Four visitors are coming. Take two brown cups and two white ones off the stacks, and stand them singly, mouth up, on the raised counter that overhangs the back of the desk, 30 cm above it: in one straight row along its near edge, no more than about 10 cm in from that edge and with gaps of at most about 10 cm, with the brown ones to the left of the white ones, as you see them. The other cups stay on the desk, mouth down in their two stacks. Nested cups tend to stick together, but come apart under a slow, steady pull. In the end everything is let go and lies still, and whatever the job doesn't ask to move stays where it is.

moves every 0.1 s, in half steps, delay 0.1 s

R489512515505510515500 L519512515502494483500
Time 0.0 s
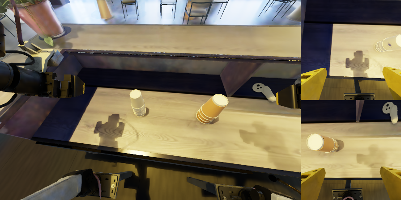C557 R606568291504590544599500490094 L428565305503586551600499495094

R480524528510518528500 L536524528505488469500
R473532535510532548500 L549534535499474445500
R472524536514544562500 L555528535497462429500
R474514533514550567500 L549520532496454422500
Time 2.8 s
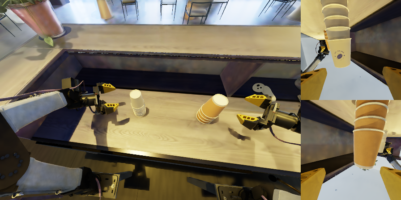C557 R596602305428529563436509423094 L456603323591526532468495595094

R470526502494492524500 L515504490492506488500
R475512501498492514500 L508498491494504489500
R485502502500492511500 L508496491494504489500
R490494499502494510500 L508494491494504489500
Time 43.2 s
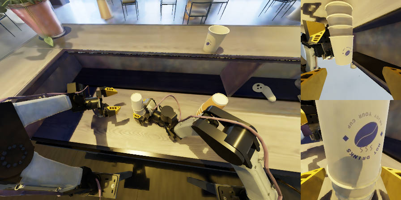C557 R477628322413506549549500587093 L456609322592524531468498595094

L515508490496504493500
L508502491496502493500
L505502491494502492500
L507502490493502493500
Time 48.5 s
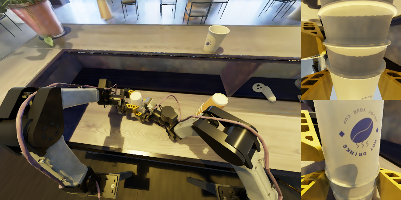C557 R478625322414501550550501586070 L481612321599516501499502600065

R504552498491500489500 L499444501
R504556498491500489500 L499444501
R504558498491500486500 L499448501
R504562498491500486500 L500450500
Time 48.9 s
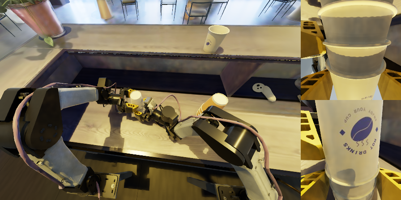C557 R477623322413499550550501587070 L481611321599516501499502600065

R504564498491500483500 L500454500
R504564498491500483500 L500454500
R504564498491500483500 L500454500
R504564498491500483500 L500454500
R504566498490500485500 L500454500
R504564498490500485500 L500454500
R503562497490500485500 L500454500
R503562497490500485500 L500454500
R503562497490500485500 L500454500
R503562497490500485500 L500454500
R503562497490500485500 L500454500
R503558497491500486500 L500452500503500494500
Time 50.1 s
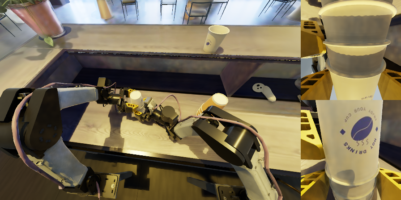C557 R477623322413499550550501587070 L481611321598517501498502600065

R506554497491500486500 L500450500504502493500
R506552497490500488500 L500450500503502491500
R506554497490500488500 L501452499503502491500
R504556496490500488500 L501452499503502491500
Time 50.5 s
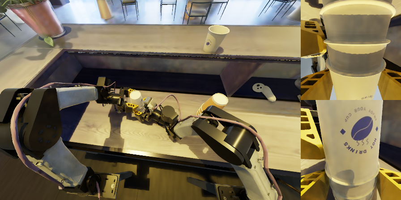C557 R477623322413499550550500587070 L481611322598519501498502600065

R505556494490500488500 L501452499502502489500
R505556494490500488500 L501448499502502489500
R505558494490500488500 L501444499502502489500
R505560494490500488500 L501442499502502489500
R505562494490500488500 L501438499502502489500
R507562496488500486500 L501434499502502489500
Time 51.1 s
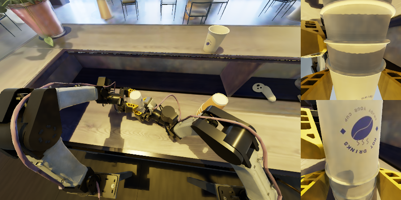C557 R477623322413498550550500587070 L481611322598520502498502600065

R507566496488502486500 L501432499502502489500
R507566496487502485500 L501434499502502489500
R505568494487502485500 L501436499502502489500
R507572496485502484500 L501438499504502487500
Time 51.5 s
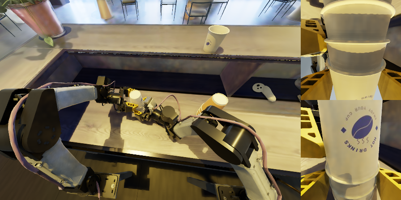C557 R477622322413497550550499587070 L481610322598521502498502600065

R507572496485502484500 L503438497504502487500
R507572496485502484500 L503438497504502487500
R507574496485502484500 L503440497504502487500
R507574496485502484500 L503442497502502486500
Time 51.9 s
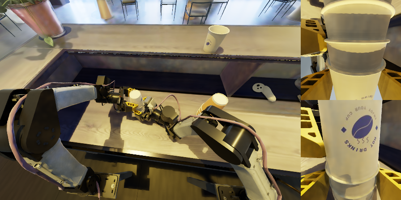C557 R477622322413496550550499587070 L481610322598521502498502600065

R507576496485502484500 L503442497502502486500
R508576494484502482500 L503442497502504486500
R507576493484502482500 L501442496502504486500
R507576493484502482500 L501442496502504486500
